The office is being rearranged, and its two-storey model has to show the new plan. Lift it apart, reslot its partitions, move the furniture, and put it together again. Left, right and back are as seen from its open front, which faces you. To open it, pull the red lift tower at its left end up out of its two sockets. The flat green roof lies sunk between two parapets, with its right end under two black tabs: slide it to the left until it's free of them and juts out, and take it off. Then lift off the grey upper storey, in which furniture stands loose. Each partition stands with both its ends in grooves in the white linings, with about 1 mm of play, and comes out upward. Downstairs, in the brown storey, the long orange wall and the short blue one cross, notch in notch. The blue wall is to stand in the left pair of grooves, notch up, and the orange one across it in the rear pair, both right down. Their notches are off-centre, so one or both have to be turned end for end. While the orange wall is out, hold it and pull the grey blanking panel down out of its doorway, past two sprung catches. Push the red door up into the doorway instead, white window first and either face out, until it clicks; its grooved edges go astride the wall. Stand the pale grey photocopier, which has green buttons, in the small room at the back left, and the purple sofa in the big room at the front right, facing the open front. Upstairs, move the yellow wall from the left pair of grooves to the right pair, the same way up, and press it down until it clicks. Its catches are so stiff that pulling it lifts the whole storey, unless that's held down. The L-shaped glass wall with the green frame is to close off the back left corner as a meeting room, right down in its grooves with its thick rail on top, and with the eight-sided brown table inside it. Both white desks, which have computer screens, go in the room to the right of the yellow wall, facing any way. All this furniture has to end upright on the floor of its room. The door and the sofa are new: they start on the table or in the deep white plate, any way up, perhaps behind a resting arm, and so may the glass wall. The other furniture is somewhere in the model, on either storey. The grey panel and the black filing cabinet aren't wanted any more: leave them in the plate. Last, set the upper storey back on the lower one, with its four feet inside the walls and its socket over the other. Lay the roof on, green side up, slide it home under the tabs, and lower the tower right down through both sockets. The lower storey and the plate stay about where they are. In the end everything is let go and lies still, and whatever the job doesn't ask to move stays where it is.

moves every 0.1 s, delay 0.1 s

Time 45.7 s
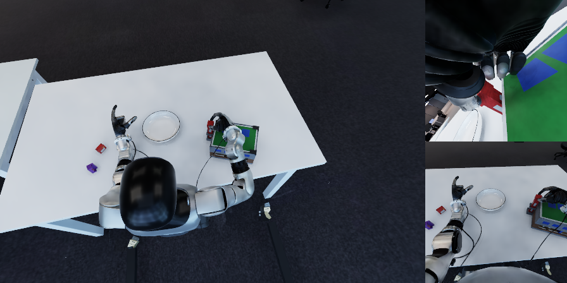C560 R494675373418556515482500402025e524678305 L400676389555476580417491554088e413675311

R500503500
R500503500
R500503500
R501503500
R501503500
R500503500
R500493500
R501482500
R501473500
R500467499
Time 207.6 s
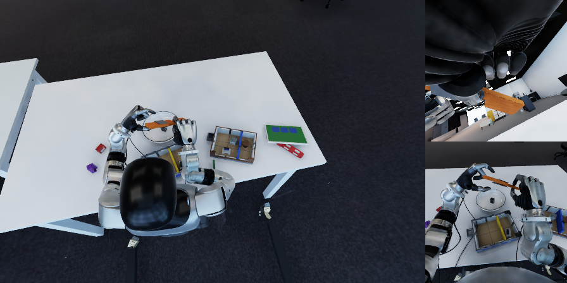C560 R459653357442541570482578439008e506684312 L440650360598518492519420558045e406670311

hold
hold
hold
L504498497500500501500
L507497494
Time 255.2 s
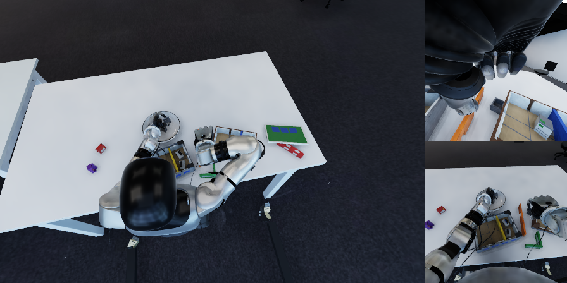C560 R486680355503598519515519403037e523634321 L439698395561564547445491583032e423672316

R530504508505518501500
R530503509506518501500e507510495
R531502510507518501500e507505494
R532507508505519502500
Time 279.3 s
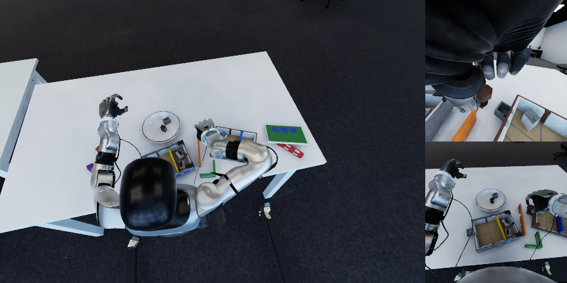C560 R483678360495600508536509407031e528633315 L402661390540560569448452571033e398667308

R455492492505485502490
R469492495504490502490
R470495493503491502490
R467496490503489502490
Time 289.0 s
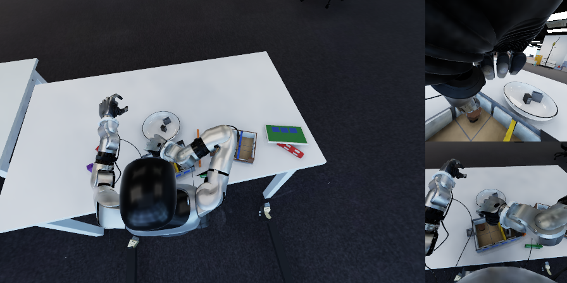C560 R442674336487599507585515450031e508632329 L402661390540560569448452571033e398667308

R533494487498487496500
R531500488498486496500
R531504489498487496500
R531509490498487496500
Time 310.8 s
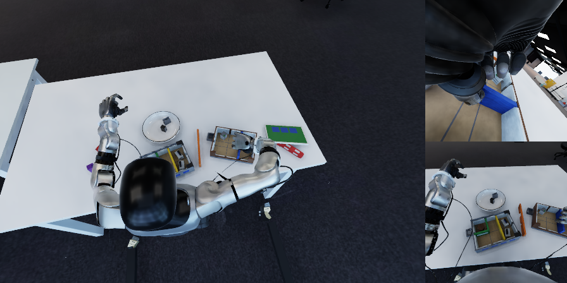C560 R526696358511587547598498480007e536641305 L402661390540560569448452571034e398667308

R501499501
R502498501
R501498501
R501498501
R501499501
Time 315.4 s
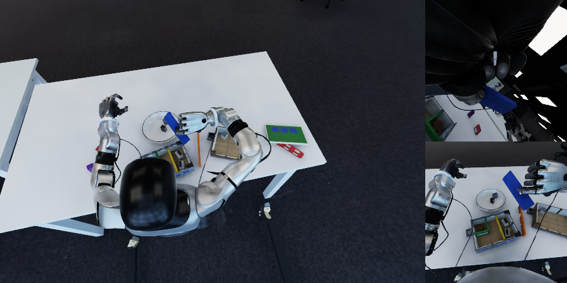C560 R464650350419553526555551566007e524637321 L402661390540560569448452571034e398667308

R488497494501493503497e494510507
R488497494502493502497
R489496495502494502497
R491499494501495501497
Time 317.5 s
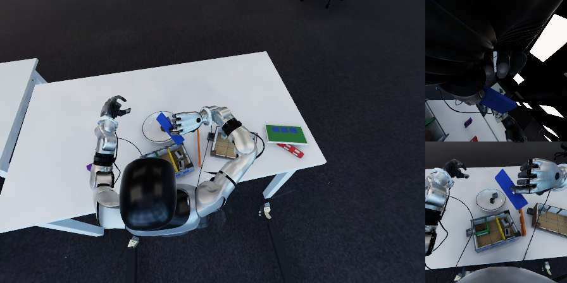C560 R459649349415549520547553571007e521639324 L407660386558557558449471581034e397667307

L514497485489509481500
L515496485490509481500
L515496485490509481500
L516495486490510481500
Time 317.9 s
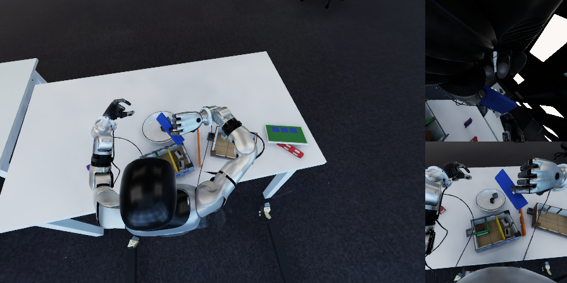C560 R459649349415549520547553571007e521639324 L412659381576549544453493588034e397667307

L517496486489510481500
L518496485489510481500
L518497485489510480500
L518496485490510480500
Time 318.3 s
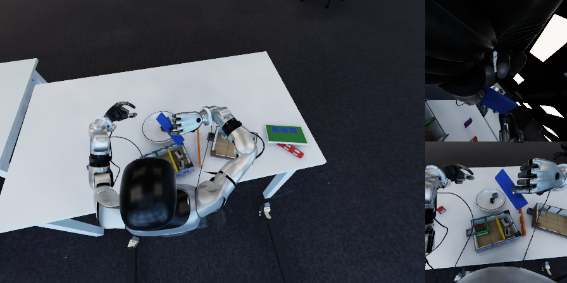C560 R459649349415549520547553571007e521639324 L417657376589535530464514592034e397666308

L517496485490510480500
L517496485490510481500
L518497485489510481500
L518497485489511481500
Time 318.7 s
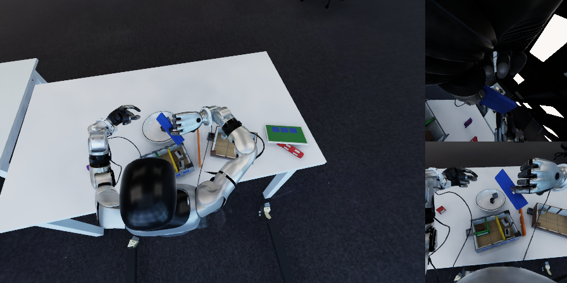C560 R459649349415549520547553571007e521639324 L423656371598514515481533592034e399667308

L518496485489511480500
L518496485489511480500
L518497485489510480500
L517497485489510481500
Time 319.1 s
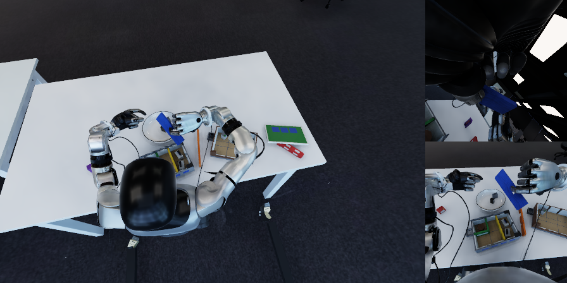C560 R459649349415549520547553571007e521639324 L428654367600495505498545589034e400668309

L517497484489510481500
L517498484489511481500
L517498485489510482500
L514498487490509484500
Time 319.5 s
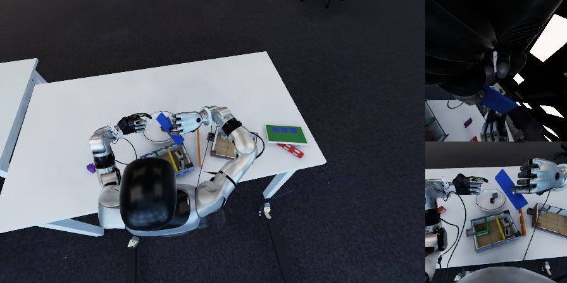C560 R459649349415549520547553571007e521639324 L434653362596473496518553583034e403671309

L512499489492508487500
L508500492495505492500
L508501493496505493500
L508500493496505493500
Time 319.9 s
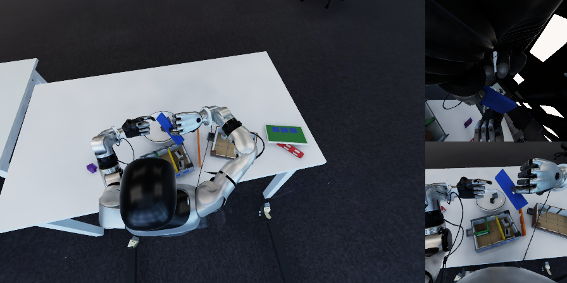C560 R459649349415549520547553571007e521639324 L437652360591460492531556577034e406673310

L509501493495505492500
L509500492495505492500
L509500492495506492500e501504497
L506500494497504495500e498502497
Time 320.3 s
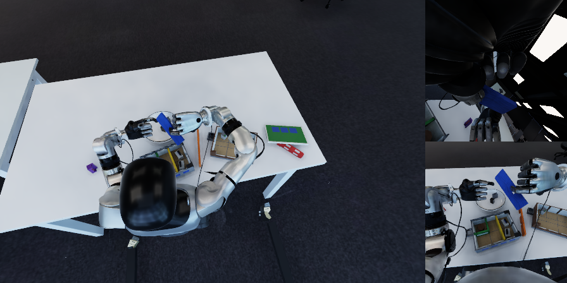C560 R459649349415549520547553571007e521639324 L439652358587451491539556573034e408674309

L504501496498503497500
L504502498
L503502498
L503503498
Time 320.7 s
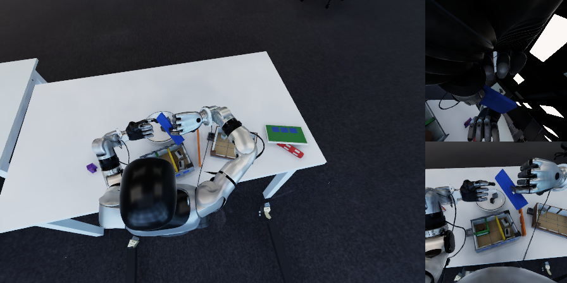C560 R459649349415549520547553571007e521639324 L440651357585449490542556572034e407674309

L503503498
L503502499
hold
hold
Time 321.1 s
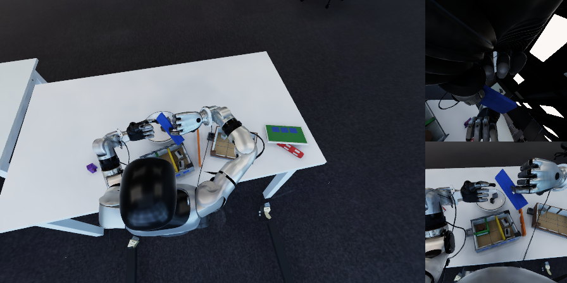C560 R459649349415549520547553571007e521639324 L440652357585449490542557571034e408675309

hold
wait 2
L505497499
L511494498499501500500
L514491496
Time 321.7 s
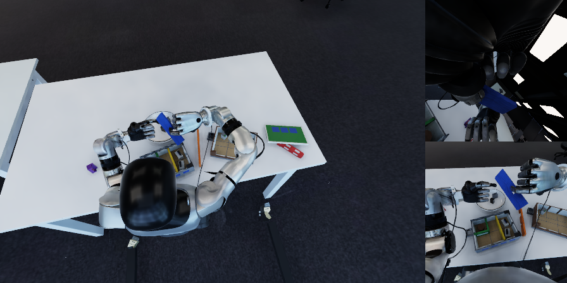C560 R459649349415549520547553571007e521639324 L442652357585449490543557570034e408675309

L513491497
L508494498
L508494498
L510493497
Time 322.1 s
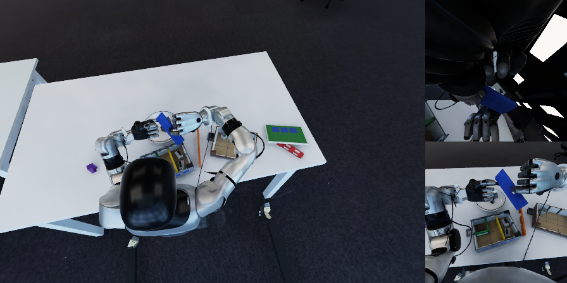C560 R459649349415549520547553571007e521639324 L446650356585449490542558570034e412674311

L513491496
L513491496
L508493498501501500464
L503496499500501500464
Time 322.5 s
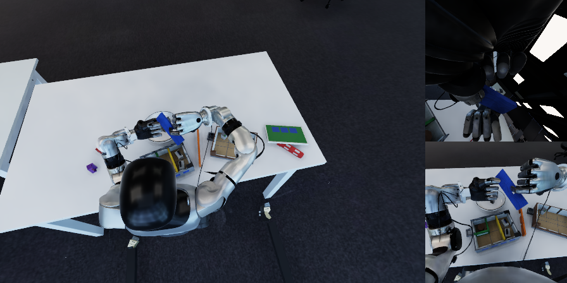C560 R459649349415549520547553571007e521639324 L450647355585449489543557570023e412674311

L500499500500501500490
hold
hold
hold
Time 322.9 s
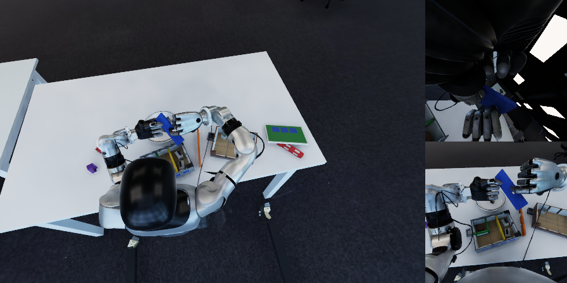C560 R459648349415549519547553571008e521639324 L450647355585449489543557570007e412674312

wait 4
R500501500500500500527
R500501500500500500527
R500500500500500500517
R500500500
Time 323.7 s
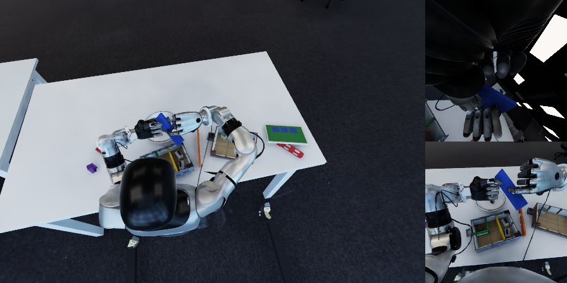C560 R459648349415549520547553571025e521639324 L450647355585449488544557570007e412673312

hold
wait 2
R507492501
R513484503
R513484503495505498500
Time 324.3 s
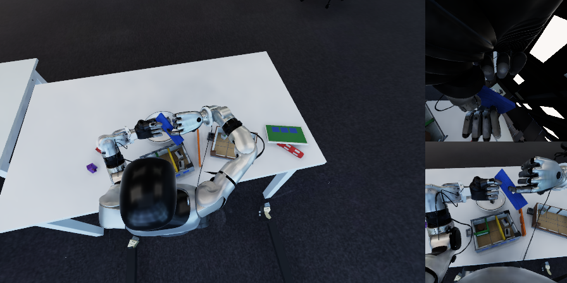C560 R461646349415548520546552571026e521639323 L450647355585449488543557570007e412673312

R510489502490510497500
R505493500486514497500
R500493497485514498500
R497493496485514498500
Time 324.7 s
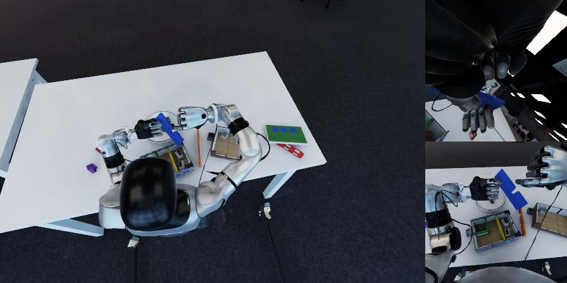C560 R465644351422556527560558555026e525636320 L450647355585449489543557570007e412673312

R497494496484514498500
R497495495484514497500
R497496495484515497500
R497497496484515498500e510501488
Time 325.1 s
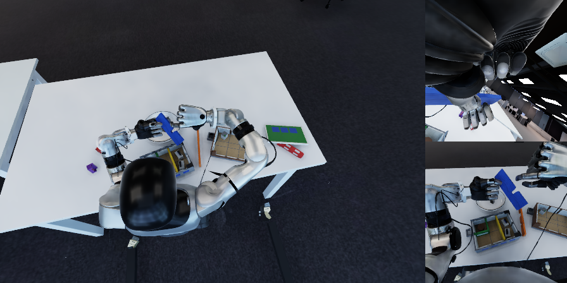C560 R465643350430565531572562532026e529635315 L450647355585449488544557570007e412673312

R496497497484515498500e509501488
R496495497484515498500
R496494497485515498500
R497496497484516498500
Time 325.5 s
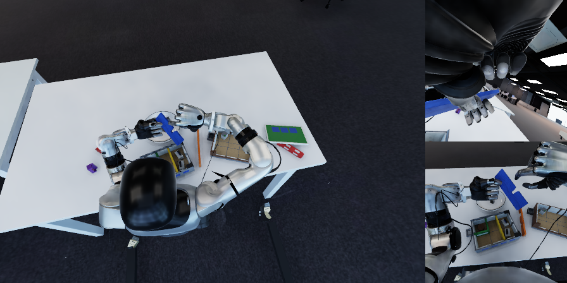C560 R464642349439573532578562507026e531635311 L450647355585449488544557570007e412673312

R497499498484516497500
R498499498483516497500
R497500499483516497500
R498501499483517497500
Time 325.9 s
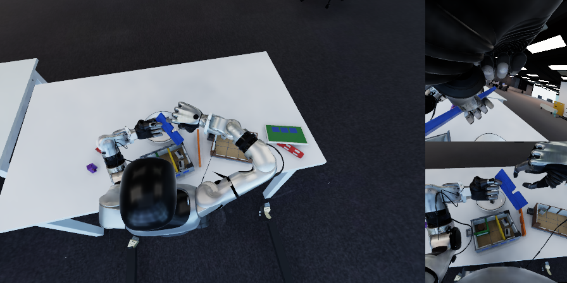C560 R464641349448580530580558484026e533633308 L450647355585449488544557570007e412673312

R498501499483517497500
R499502500483518497500
R499502500484517497500
R499501500484517496500
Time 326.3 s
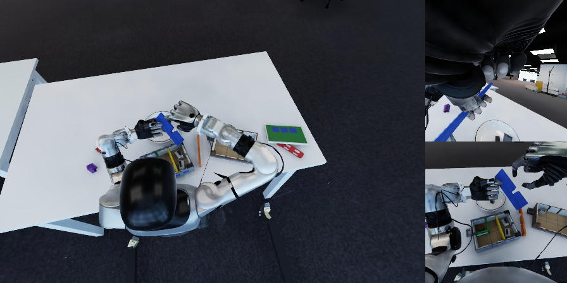C560 R463641349458588524575548455026e532631307 L450647355585449488544557570007e412673312

R499501500484517496500
R500501501484518496500
R500502501484518496500
R501502502484518496500
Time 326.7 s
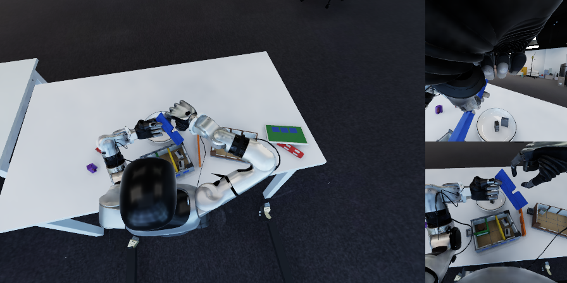C560 R462640349466592517568537436026e530628309 L450647355585449488544557570007e412673312

R501502502484518496500
R502502502484519496500
R502501503484519496500
R503500504485519496500
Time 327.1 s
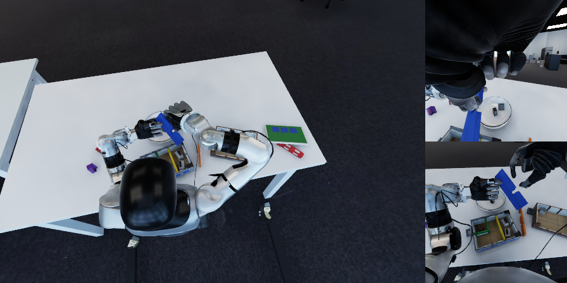C560 R461640348475597504553517417026e524622313 L450647355585449488544557570007e412673312

R503501505485519496500
R504502505484520496500
R504502505484520496500
R504501505485520496500
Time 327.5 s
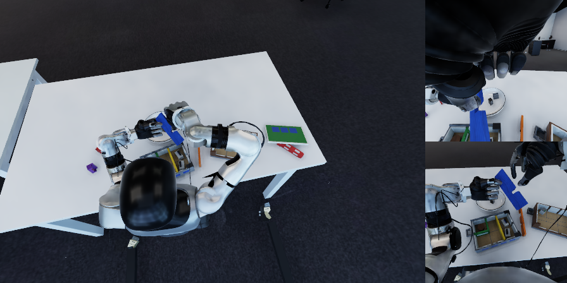C560 R461640349479598493538502408026e518618316 L450647355585449488544557570007e412673312

R503502504485520496500
R503502504485520496500
R503501504485519496500
R504501505485520496500
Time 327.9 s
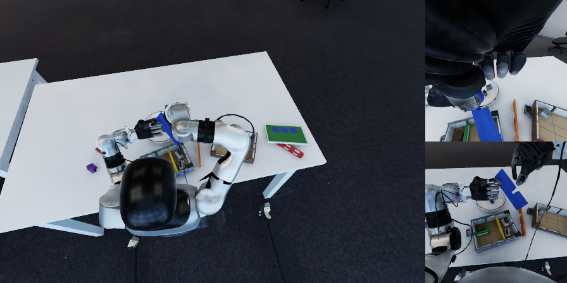C560 R460640349482596480518483403026e509613317 L450647355585449488544557570007e412673312

R504501505485520496500
R504501505485520496500
R505501505485520496500
R505500506486519496500
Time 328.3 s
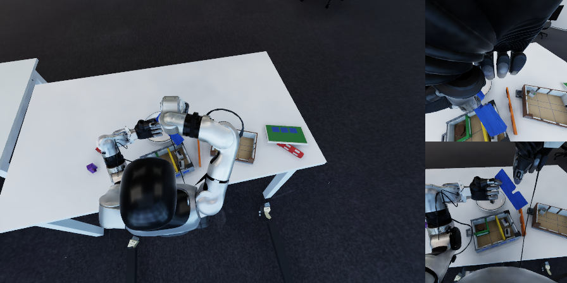C560 R460640349482592466497465406026e501609317 L450647355585449488544557570007e412673312

R505500506487519496500
R505499507487519495500
R505499507487519494500
R506498507493514496500
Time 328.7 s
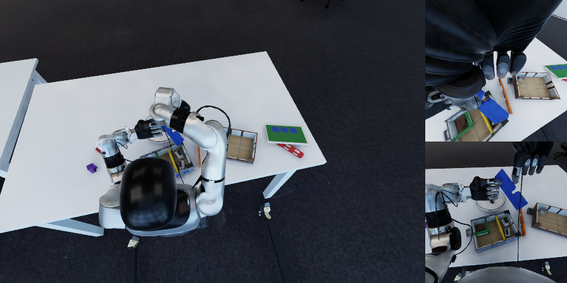C560 R459641350479585451474447419026e492608316 L450647355585449488544557570007e412673312

R507497507498508498500
R507497505501504499500
R505498505502502499500
R504499504502502498500
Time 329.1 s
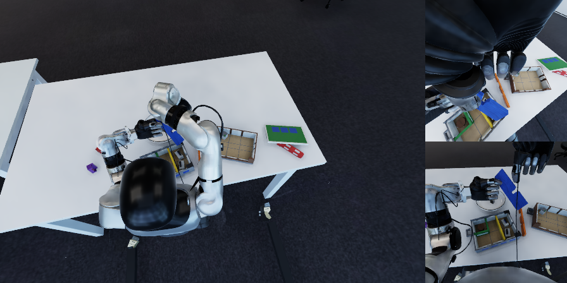C560 R460641350476583450469445423026e488608317 L450647355585449488544557570007e412673312

R504499504502502498500
R503499503
R502499502
hold
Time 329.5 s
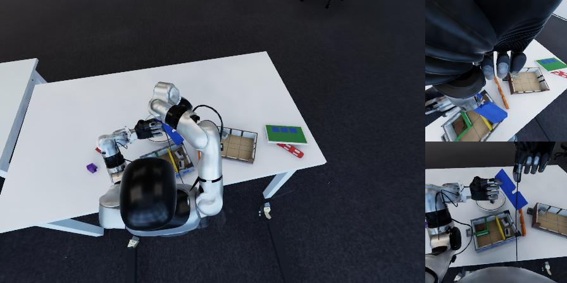C560 R461641351477584451467446422026e488608317 L450647355585449488544557570007e412673312

hold
R500500500495506499500
R500500500490511497500
R501500502492510498500
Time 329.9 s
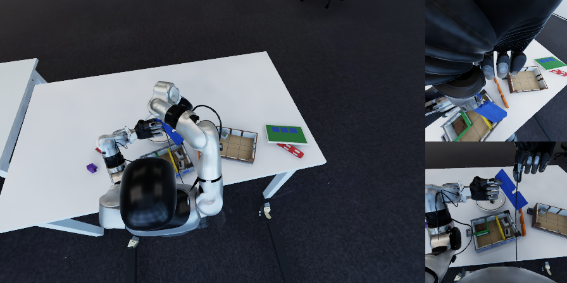C560 R461641351477583450464445425026e487608317 L450647355585449488544557570007e412673312

R502499502496506500500
R502500500498503501500
R500501499
hold
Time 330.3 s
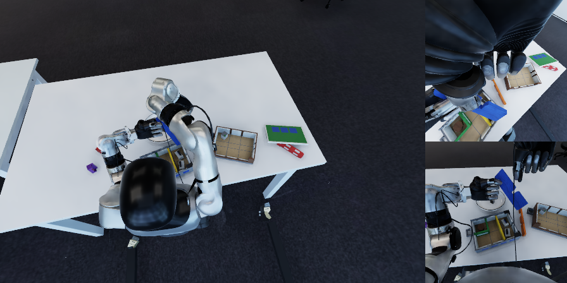C560 R461641352475581448458442430026e483609316 L450647355585449488544557570007e412673312

hold
R500504497498500502500
R500509495496499502500
R497512493497499501500
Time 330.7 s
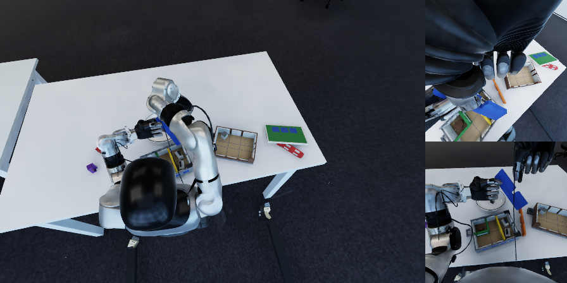C560 R462641352474580447458441431026e483609317 L450647355585449488544557570007e412673312

R494512494
R494510496
R494509497e492499496
R494509497e491499495
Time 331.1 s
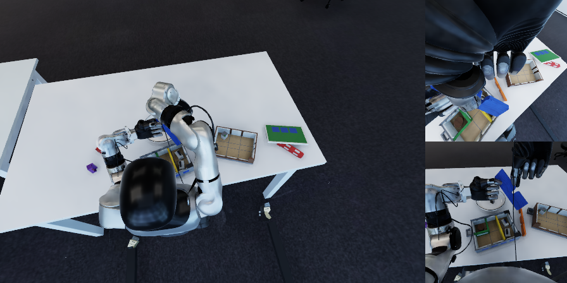C560 R460644350474580446459441431026e483609316 L450647355585449488544557570007e412673312

R494509496
R496507499
R498504499499500500472
R499503499499500500472
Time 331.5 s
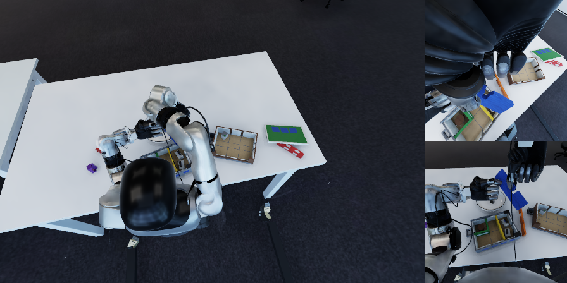C560 R458646349474579445459440432010e481609315 L450646355585448488544556570007e412673312

R500502499499500501494
R500502499
R500502499
R500502499
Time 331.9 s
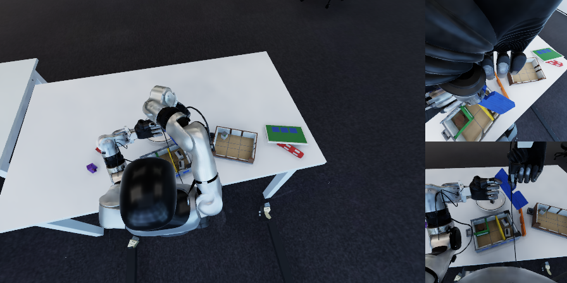C560 R458646349474579445460439431008e481609315 L450646355585448488544556570007e412673312

hold
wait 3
L500500500500500500531
L500500500500499500531
L500500500500500500520
